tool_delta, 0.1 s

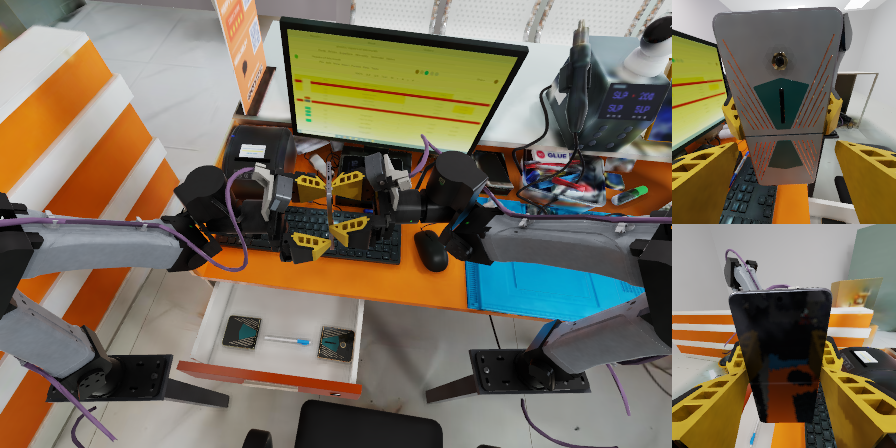R 2 448 301, -100 0 -3, -3 3 100, 70. L -17 468 298, 100 -2 0, 0 0 -100, 92. Camera 707, 1 86 52, 100 -1 0

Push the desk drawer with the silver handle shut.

R503499492499501499487 L492506472506496496501
